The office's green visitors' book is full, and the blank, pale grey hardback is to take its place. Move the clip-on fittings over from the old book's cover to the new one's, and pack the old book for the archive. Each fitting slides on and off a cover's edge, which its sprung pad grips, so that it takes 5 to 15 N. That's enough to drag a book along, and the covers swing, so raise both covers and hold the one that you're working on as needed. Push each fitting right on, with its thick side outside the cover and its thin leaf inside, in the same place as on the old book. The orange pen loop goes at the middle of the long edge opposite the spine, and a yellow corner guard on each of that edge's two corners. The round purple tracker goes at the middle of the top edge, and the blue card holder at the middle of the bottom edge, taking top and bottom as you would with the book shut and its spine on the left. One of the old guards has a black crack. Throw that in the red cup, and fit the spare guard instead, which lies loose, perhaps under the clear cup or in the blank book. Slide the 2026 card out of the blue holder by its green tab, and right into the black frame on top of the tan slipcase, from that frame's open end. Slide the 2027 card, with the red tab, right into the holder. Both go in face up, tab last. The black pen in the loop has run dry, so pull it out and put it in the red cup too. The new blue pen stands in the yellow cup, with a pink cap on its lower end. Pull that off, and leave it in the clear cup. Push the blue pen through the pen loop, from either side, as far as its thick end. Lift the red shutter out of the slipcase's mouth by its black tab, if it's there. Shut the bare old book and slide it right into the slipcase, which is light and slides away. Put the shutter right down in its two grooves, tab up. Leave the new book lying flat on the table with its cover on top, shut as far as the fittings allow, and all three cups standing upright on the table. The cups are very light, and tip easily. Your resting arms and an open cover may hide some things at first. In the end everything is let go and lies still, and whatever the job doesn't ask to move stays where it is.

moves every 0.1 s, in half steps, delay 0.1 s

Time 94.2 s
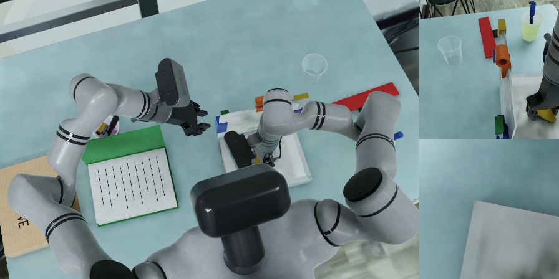C568 R534784354500600500456500590040e586712352 L498740364560577519525505403028e426701308

R502500501500500500466
R502500501500500500466
R500500500500500500466
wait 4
R508474502
R515450507500502500490
R504414516500532506490
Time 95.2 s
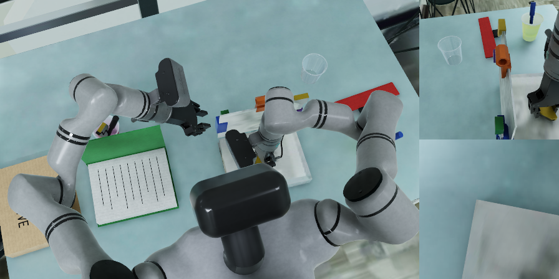C568 R535781354499600499457500590036e586710353 L498740364560577519525505403028e426701308

R489388522498560512490
R480374525497570516490
R476370524495578517490e502422536
R474370523492578519490e508406536
R474368530490580518490
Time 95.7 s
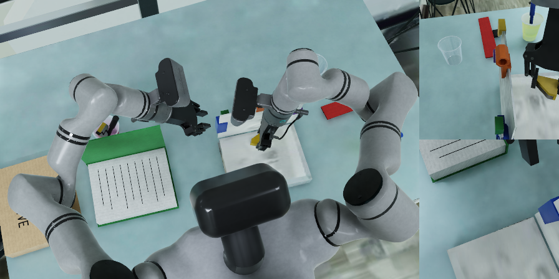C568 R531751359486599499518503598036e586698359 L498740364560577519525505403028e426701308

R467382534484584518490
R457394539482584519490e505416512
R442428547479584521490e504434507
R430452558477586522490
R418490565471584520490
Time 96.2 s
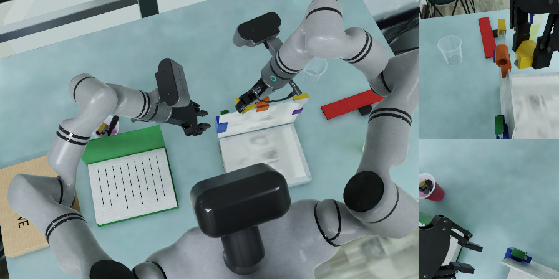C568 R519726369468595501581527552036e586680363 L498740364560577519525505403028e426701307

R408516570468580522490
R415526560471566519490
R426526551474554515490
R444520533482538511490
R460514523487526509490
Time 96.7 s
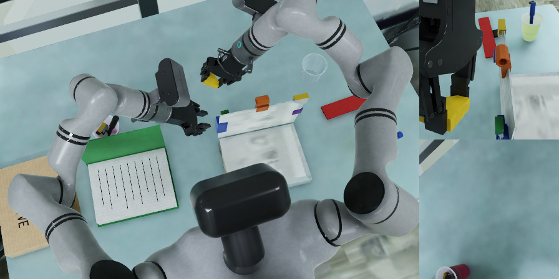C568 R499730385454589502588546486036e577684365 L498740364560577519525505403028e426701307

R478506510492512506490 L498498506515504500500
R493502504 L497494510529508502500
L493490515546512506500
L492488520560516508500
L489488522567516514500
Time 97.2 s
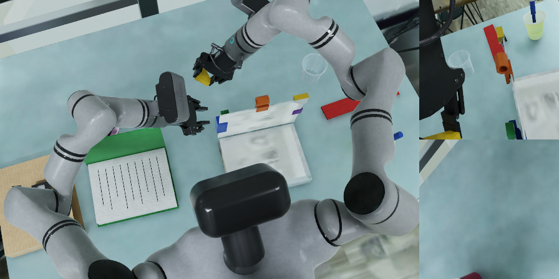C568 R496731388452587502585547476036e575686364 L497738367560572534516532406028e423706301

L487488521569514519500
L490484520570512523500
L490486520568510525500
L490484520567506529500
L487484521565502532500
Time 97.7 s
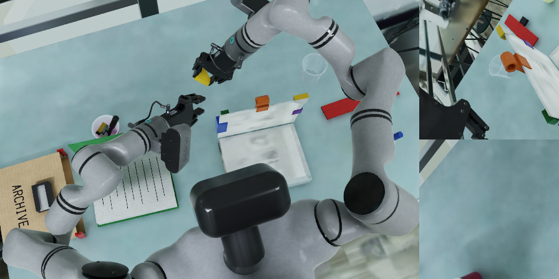C568 R496731388451587502585548476036e575686364 L495734372553551568490583445028e422719283

L490482520562500536500
L490484520558496536500
L493484517549494532500
L494488513540494527500
L493494508527494521500
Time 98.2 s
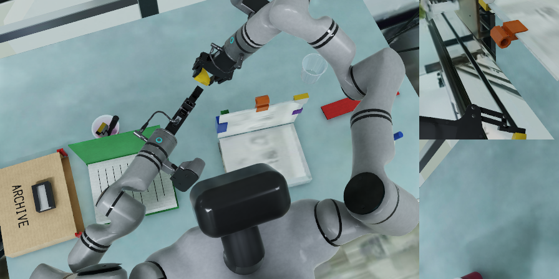C568 R496731388451587502585548476036e575686364 L492729377540525588460591493028e431730266

L494496506519494514500e554526466
L499496504511498505500e542518479
hold
hold
hold
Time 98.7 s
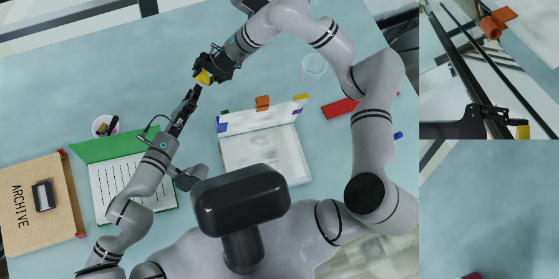C568 R496731388451587502585548476036e575686364 L491728378536517592452588503028e440734260

hold
L507504517498498501500
L515508534
L523506542
L522506544499500502500
L520502537e540508535
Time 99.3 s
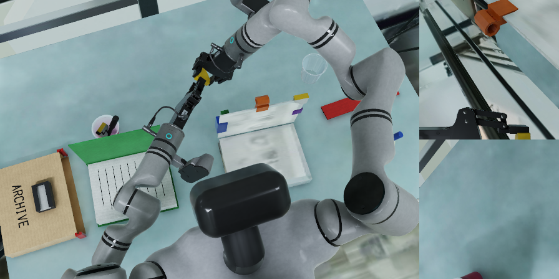C568 R496731388451587502585548476036e575686364 L494731385535519592452588500028e443736265

L518500531500498500500e538508526
L514500517
L507498504
hold
hold
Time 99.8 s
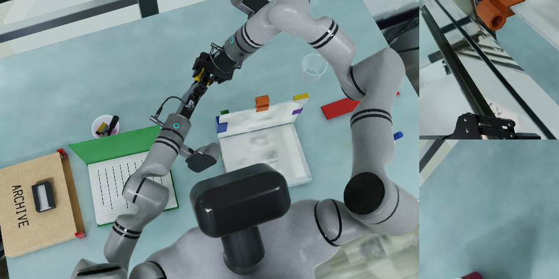C568 R496731388451587502585548476036e575686364 L496731390533519592452588499028e448737270

hold
L502500501499502502473
L500500500499502502473
L500500500500500500484
L500500500500500500488
L500500500500500500488
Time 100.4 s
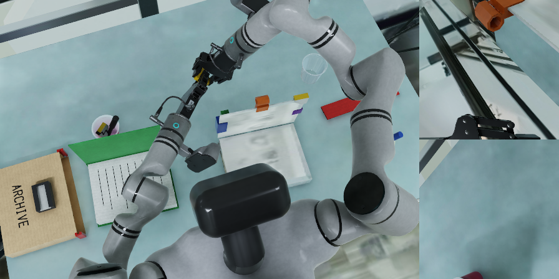C568 R495731388451587502585548476036e575686365 L496731390534519592451587500013e448736271

L500500500500500500488
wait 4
R500500500501500498516
R500500500501500498516
R500500500500500500513
hold
R511486499
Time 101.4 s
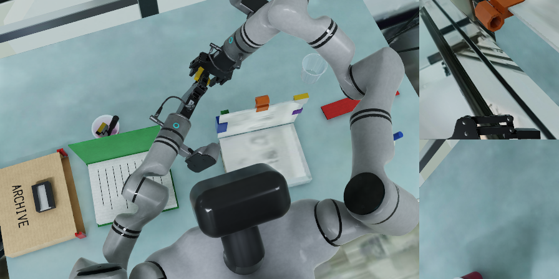C568 R495731387452588502585547477050e575685365 L496731390534519592451587500013e448736271

R519470499
R525458501 L504502495485498493490
R525454499 L508504488472498487490
R521462500 L519498479460496481490
R516472501 L521504473446492477490
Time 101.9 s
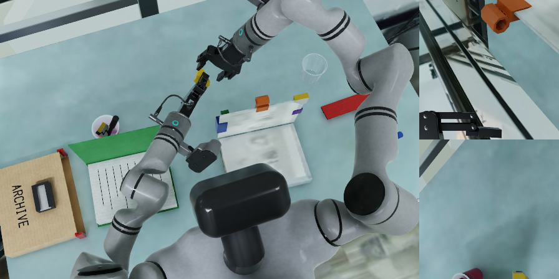C568 R500723387452587502585547476050e577681365 L496733388533531589457589485013e449735277

R532494497502492494500 L530502469440488478490e509450628
R552510493503484489500 L531502468437486481490e506428638
R585522490504474478500 L526500468440482486490
R610530487506464473500 L524500468439478488490
R624532485504460472500 L529502467438476490490e527400592
